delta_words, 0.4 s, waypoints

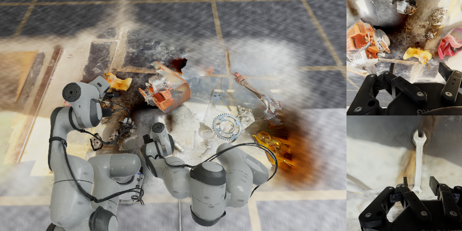R -81 1207 373, 1 100 -1, -27 1 96, 48. L -356 821 538, 0 86 51, -100 3 -5, 88. Camera 1232, -1 89 46, 100 1 0

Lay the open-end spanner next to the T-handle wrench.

R left 1 down 11 near 1 tipaway 0 open 1
